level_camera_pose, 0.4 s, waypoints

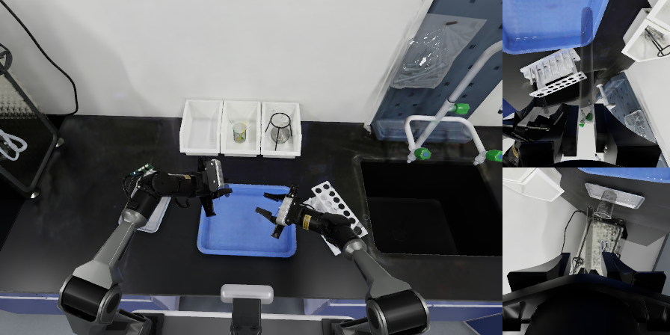R 56 804 406, -84 26 47, -39 31 -87, 36. L -55 758 435, 70 62 35, -19 -31 93, 15. Camera 1052, 2 83 55, 100 -2 0
R514701352416526547461531413036 L486690359570562535481469593015

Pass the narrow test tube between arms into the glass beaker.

R515702351416526547461530413036 L471691370560566545467469589000
